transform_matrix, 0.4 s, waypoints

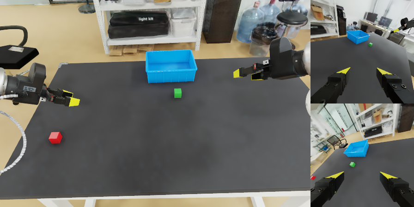R 704 -283 182, 58 49 -66, 31 -87 -38, 84. L 658 307 149, 37 -70 -61, -76 -61 23, 61. Camera 172 24 602, 70 1 -71, -2 -100 -3
right matrix: 0.759 0.306 0.575 0.704 -0.018 -0.873 0.488 -0.283 0.651 -0.380 -0.657 0.182; gripper: 0.084
left matrix: 0.533 -0.759 0.374 0.658 -0.379 -0.609 -0.697 0.307 0.757 0.230 -0.612 0.149; gripper: 0.061

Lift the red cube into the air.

left matrix: 0.207 -0.969 0.137 0.620 -0.591 -0.235 -0.772 0.410 0.780 0.079 -0.621 0.092; gripper: 0.060
